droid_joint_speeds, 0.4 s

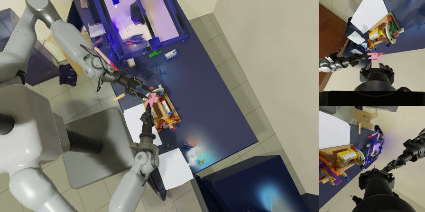R joints 10 24 -63 104 -49 21 10, 513 -28 292, 37 88 -31, -30 43 85, 3. L joints -35 -35 80 -121 76 -7 25, 527 8 334, 63 -60 -49, 59 78 -19, 38. Camera 461 -308 1344, 9 23 -97, 93 -36 0

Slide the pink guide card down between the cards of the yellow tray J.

[0.00, 0.00, 0.00, 0.00, 0.00, 0.00, 0.00, 1.00, -0.06, 0.15, 0.00, -0.12, 0.00, -0.06, -0.02, 0.57]
